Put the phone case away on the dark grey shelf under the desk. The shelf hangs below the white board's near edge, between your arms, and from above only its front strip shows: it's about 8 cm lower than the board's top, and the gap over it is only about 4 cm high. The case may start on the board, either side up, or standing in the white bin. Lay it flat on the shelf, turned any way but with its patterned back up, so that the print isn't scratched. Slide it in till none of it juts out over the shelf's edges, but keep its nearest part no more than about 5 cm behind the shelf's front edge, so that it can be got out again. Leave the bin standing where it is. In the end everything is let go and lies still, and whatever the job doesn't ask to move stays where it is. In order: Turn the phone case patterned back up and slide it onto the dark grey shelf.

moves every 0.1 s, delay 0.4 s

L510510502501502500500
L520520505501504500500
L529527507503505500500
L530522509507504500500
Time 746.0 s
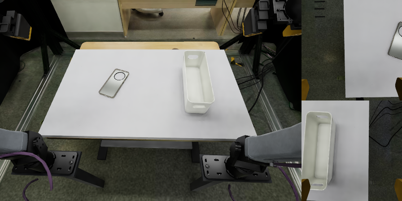C556 R580564347500588547600501498093 L402565352501589545600500497093

L528517512510503500500
L519507512510501500500
L519509514510501500500
L522512514509501500500
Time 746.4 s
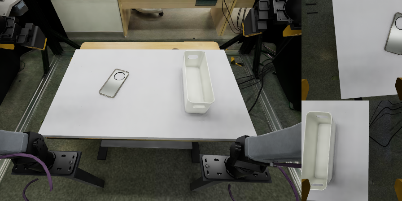C556 R580564347500588547600501498093 L410575352505591540599499490093

L528519512509503499500
L520510511508501499500
L519509513509501499500
L522510515510501499500
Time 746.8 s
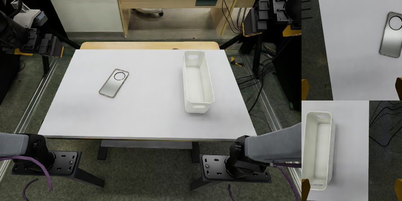C556 R580564347500588547600501498093 L418582354507590543599499485093

L529518514509503499500
L522512512508501498500
L521511515509501498500
L524514517509501498500
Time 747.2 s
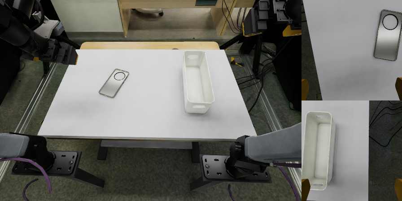C556 R580564347500588547600501498093 L425589355510589544598499480093

L530522516507503499500
L523517515506502499500
L522517516506501498500
L525518517508502498500
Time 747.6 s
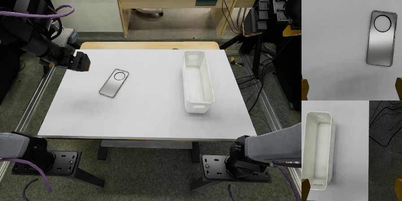C556 R580564347500588547600501498093 L434597357513587547597500475093

L530522516507503498500
L524518514506502498500
L520513515506501498500
L518508515507500498500
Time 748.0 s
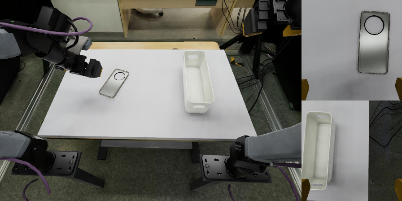C556 R580564347500588547600501498093 L442605359515586548595500469093

L518510513506501498500
L515510510505501499500
L512508510504500499500
L511505509504500499500
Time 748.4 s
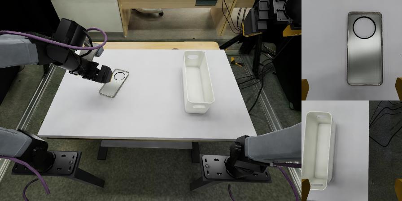C556 R580564347500588547600501498093 L449613361518585549594500465093

L510505508504500499500
L508505507503500499500
L508505506503500499500
L508506506
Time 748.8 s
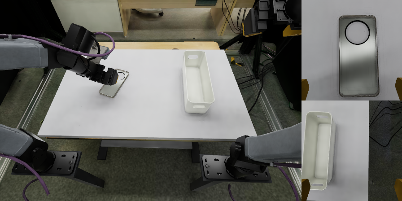C556 R580564347500588547600501498093 L453616362520584550593501463093

L507504505
L504502504
L502500504
L501500504
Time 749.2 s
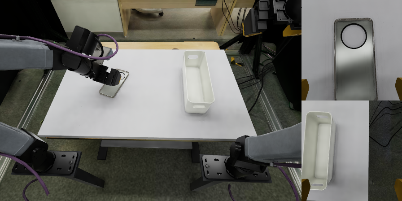C556 R580564347500588547600501498093 L456618363521583551592501461093

L501500503
L501500503
L501501503
L501501503
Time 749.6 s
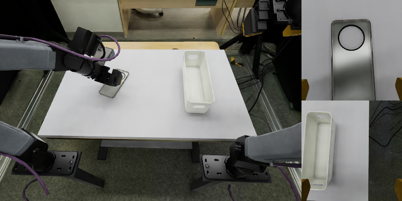C556 R580564347500588547600501498093 L457619363522583551592501461093

L501501503
L501501502
L501501502
L501501502
L501500502
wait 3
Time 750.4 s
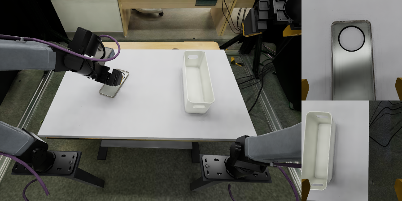C556 R580564347500588547600501498093 L457619364521583552592501461093

hold
hold
hold
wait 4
L501508503
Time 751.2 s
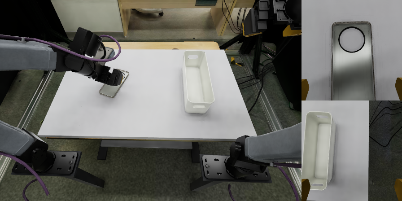C556 R580564347500588547600501498093 L457619364521582553592501462093

L503515507500499500500
L504524510
L504525510
L504518510
L504512510
L504509510503499498500
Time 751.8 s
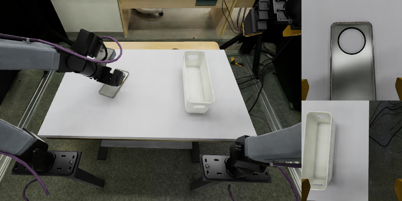C556 R580564347500588547600501498093 L458622365521583552593501462093

L502509508
L501509506
L500506505
L500505505
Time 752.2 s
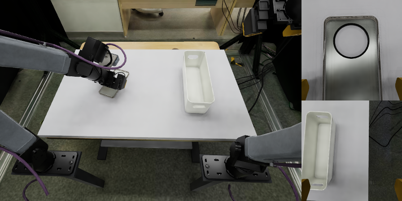C556 R580564347500588547600501498093 L459629367520583552593501462093

L500506505
L500508505
L499508504
L499504503
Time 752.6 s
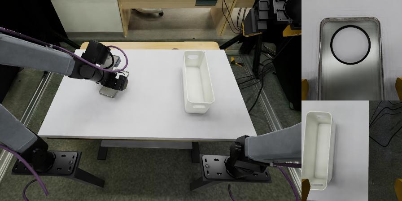C556 R580564347500588547600501498093 L460632369521582553593501463093

L498501503
L498500502
L498501501
L498501501
